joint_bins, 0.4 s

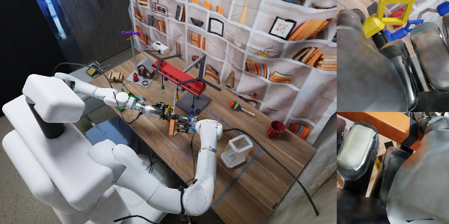R joints -19 -71 -36 -115 77 -63 24, 434 -88 239, -43 88 -19, -38 1 93, 14, tips -39 -150 239, -39 -172 240, -18 -139 143, 9 -133 147, 29 -139 138. L joints 33 63 61 -125 139 1 2, 507 10 162, 98 -10 -20, -9 -99 5, 14, tips -11 162 229, -13 184 229, 1 151 133, 23 148 131, 42 154 122. Camera -56 -562 1185, 42 43 -80, 72 -70 0

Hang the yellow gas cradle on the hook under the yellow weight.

128 128 128 128 128 128 128 0 128 128 128 128 128 128 128 128 128 128 128 128 128 128 128 124 119 129 125 131 113 116 0 128 128 128 128 128 128 128 128 128 128 128 128 128 128 128
